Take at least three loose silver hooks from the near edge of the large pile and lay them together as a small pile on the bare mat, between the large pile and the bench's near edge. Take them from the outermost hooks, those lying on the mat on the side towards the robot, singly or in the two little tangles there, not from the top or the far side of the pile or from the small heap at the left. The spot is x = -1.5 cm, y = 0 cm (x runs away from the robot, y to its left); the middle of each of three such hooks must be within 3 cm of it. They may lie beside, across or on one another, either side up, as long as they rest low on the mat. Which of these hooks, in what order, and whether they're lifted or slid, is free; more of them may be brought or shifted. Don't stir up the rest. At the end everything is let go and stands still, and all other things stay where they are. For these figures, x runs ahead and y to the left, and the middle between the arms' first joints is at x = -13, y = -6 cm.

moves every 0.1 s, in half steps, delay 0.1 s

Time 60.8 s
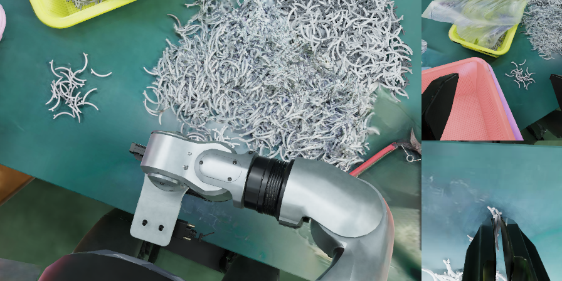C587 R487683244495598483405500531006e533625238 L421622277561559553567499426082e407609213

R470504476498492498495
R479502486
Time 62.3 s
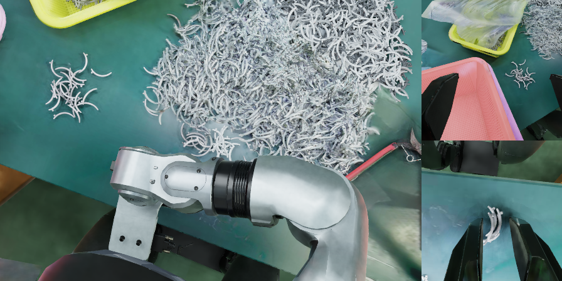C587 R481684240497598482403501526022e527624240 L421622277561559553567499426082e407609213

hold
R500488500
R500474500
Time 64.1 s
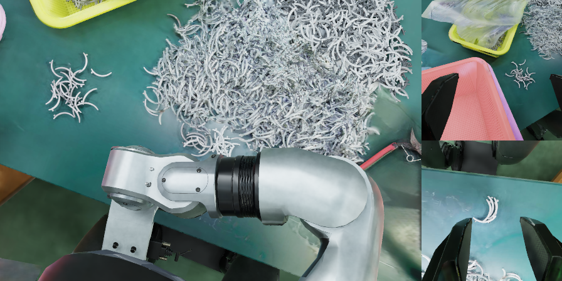C587 R481673240496598482403501525041e528616243 L421622277561559553567499426082e407609213

hold
hold
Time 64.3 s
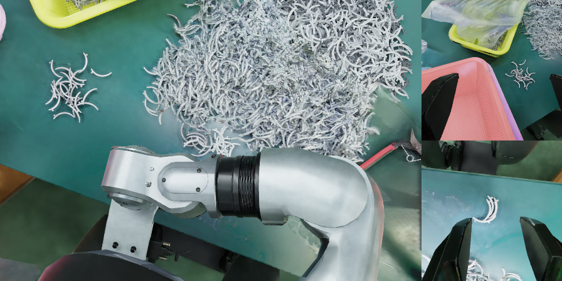C587 R481672240496598482403501525041e528616243 L421622277561559553567499426082e407609213

hold
hold
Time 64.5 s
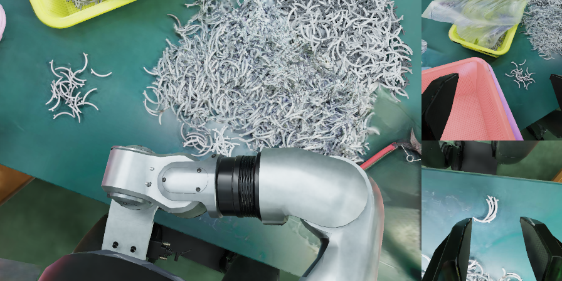C587 R481673240496598482403501525041e528616243 L421622277561559553567499426082e407609213

hold
hold
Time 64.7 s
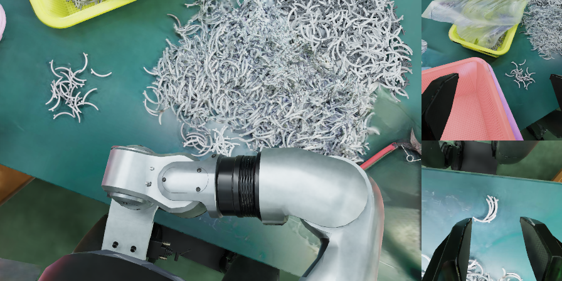C587 R481673240496598482403501525041e528616243 L421622277561559553567499426082e407609213

hold
hold
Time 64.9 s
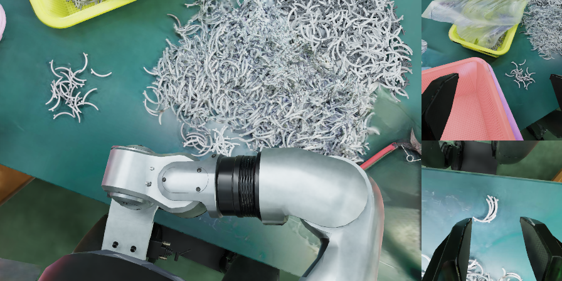C587 R481673240496598482403501525041e528616243 L421622277561559553567499426082e407609213

done
